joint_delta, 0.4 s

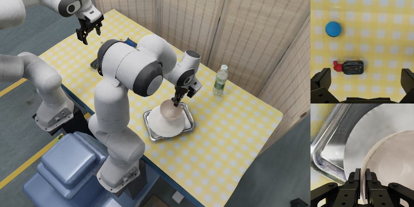R joints 0 6 -1 -143 0 135 42, 406 -262 98, -24 0 -97, -97 -3 24, 5. L joints 1 -42 0 -154 -1 112 45, 325 251 312, 0 -2 -100, -100 -2 0, 85. Camera -200 -613 1207, 41 34 -85, 64 -77 0

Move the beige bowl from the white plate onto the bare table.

R501497500504500489509495
